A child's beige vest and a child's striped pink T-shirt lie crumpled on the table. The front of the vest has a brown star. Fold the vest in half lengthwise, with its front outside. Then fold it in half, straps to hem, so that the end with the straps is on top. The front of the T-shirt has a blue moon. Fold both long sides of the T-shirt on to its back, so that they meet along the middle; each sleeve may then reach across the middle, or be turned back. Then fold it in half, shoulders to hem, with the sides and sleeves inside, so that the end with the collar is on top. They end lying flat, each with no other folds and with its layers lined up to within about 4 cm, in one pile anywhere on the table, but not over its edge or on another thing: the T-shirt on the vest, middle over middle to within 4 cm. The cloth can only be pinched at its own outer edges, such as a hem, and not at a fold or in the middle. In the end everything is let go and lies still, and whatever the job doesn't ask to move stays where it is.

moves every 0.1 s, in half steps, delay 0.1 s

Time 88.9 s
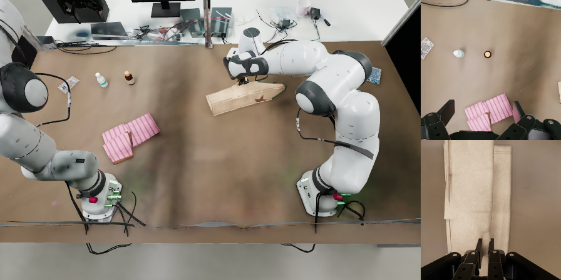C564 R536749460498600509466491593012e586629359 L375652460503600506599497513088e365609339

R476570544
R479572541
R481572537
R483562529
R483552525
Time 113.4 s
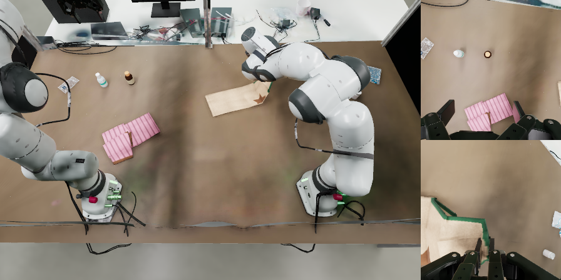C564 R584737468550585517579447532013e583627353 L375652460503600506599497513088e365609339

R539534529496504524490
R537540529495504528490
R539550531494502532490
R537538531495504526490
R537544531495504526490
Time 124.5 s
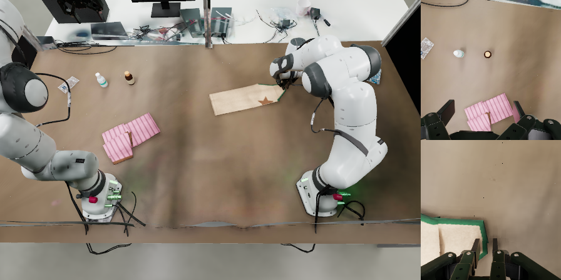C564 R610772471513599503595487528029e599633375 L375652460503600506599497513088e365609339

R492500497
R492500497
R492500497
R492500497
R492500497
R492500497
R492500497
R494502501
R493504503
R493504503
R495506505
R495506505500498502473
R495506505500498502473
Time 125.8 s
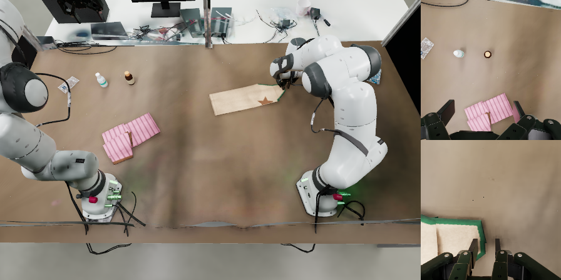C564 R610772471513599503595487528028e600633375 L375652460503600506599497513088e365609339

R495506505500498502474
R497504506500498502489
R495504505500498502489
R495504505500498502489
R497504506
R497504506
R497504506
R497504506
R497504506
R497504506
R497504506
R497504506
R497504506
R497504506
R497504506
R497504506
R497504506
R497504506
R497504506
R497504506
R497504506
R491466503504500487490
R486426500509502471490
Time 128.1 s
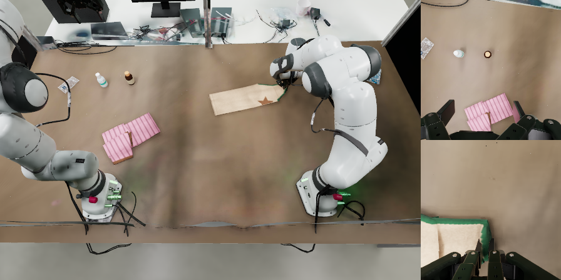C564 R610772470513599503595487528012e598633374 L375652460503600506599497513088e365609339

R479390494512502455490
R471362491517504448490
R462352487517504448490
R462352485519504451490
R462362485519504453490
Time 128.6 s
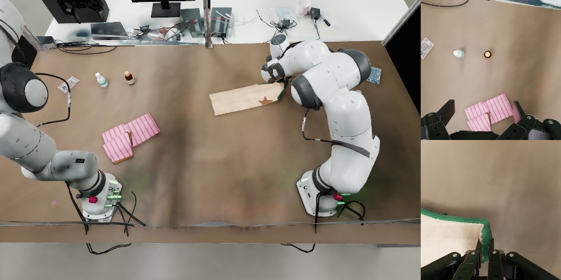C564 R605754469544589509586455525012e586631362 L375652460503600506599497513088e365609339

R459372489519502453490
R455380492519502451490
R450384497519500449490
R435384501520500447490e445528458
R422384504522498443490e435542464
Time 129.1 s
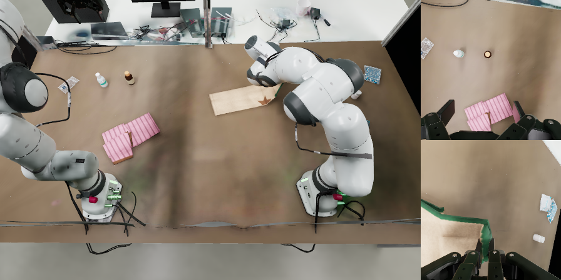C564 R596736463566574514571433521012e578630350 L375652460503600506599497513088e365609339

R402386503522498445490
R386390500524498447490
R388406500520498459490
R396420504518498467490
R406430506517498475490
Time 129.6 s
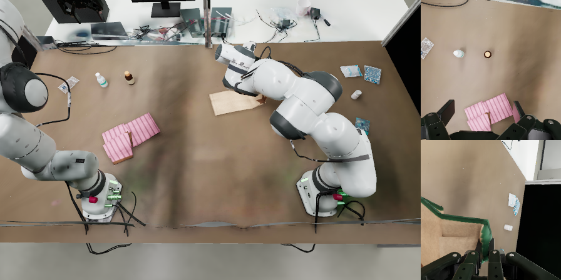C564 R575720457584550519548413516012e567638344 L375652460503600506599497513088e365609339

R435444513513498482490
R432452508512500490490
R424456503509500494490
R412456494509500497490
R423464497506500499490
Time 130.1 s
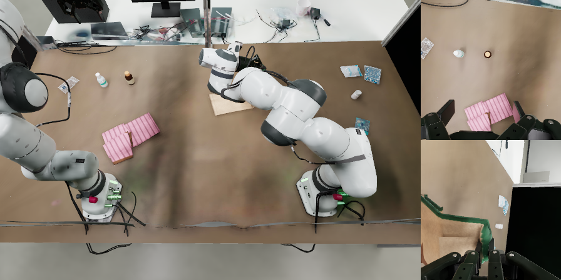C564 R564715456588543522541410513012e562645343 L375652460503600506599497513088e365609339

R418476495503500505490
R414484495503502509490
R404488493500502510490
R421486498501500508490
R419492498500500512490e492538531
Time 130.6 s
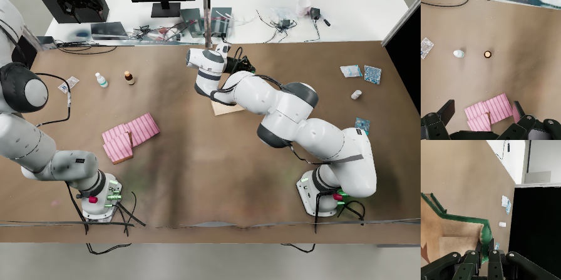C564 R549713452587545521543411512012e559650345 L375652460503600506599497513088e365609339

R416500495500500514490
R406506491497500518490
R421500496499500516490
R419506496501500518490
R418516494500500520490
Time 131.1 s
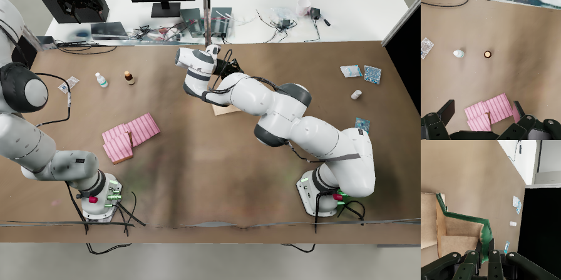C564 R535717448582553520551415516012e557657349 L375652460503600506599497513088e365609339

R410524490498502522490
R426516495501502518490
R425524497503502519490
R425534497502502521490
R420544492502502525490
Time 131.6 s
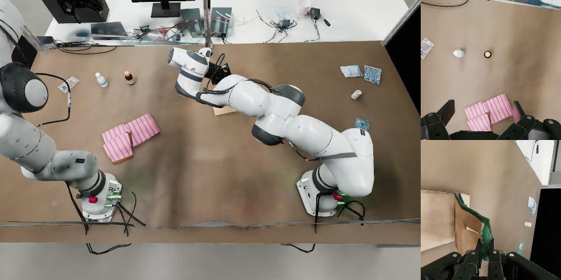C564 R522725445576563518560422519012e557664353 L375652460503600506599497513088e365609339

R436530495503502519490
R440536497503502519490e504554533
R440544497503502519490
R446540496503502519490
R449544499503502517490
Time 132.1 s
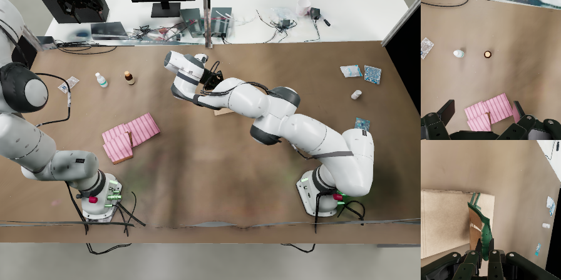C564 R514735443570570516567428520012e556671357 L375652460503600506599497513088e365609339

R451546501503502515490e505554527
R450552505505500517490
R454558508505500515490e508562526
R464538508506500513490e507546519
R464532508506500511490
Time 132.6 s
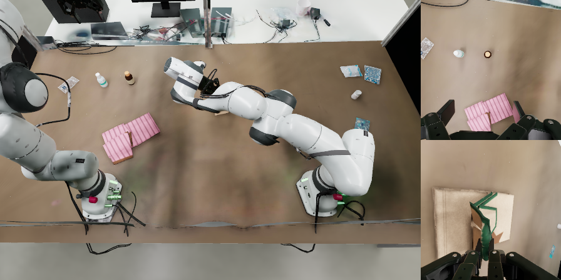C564 R509748441566574514571433521012e557680360 L375652460503600506599497513088e365609339

R462528507506500513490e509548520
R462526507506500513490
R468516510506500511490
R469512513506500509490e511540518
R469510513508500510490
